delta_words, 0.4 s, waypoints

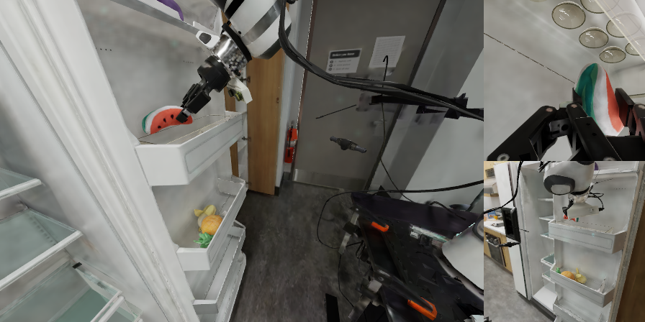R -170 74 431, -70 68 -21, 39 12 -91, 38. Camera 521, -1 45 89, 100 3 0

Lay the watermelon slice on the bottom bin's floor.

R right 110 up 38 near 12 tipnear 3 cw 6 tipright 8 close 38
